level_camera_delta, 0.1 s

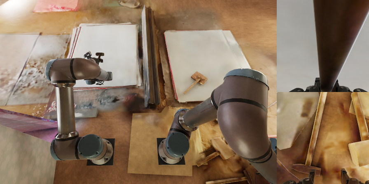R 635 921 35, -14 99 -4, -31 -1 95, 46. L -406 1006 957, 5 61 79, -100 0 6, 23. Camera 1069, -2 86 51, 100 2 0

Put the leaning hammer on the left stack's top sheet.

R514570449499522501500 L479549515500493500477
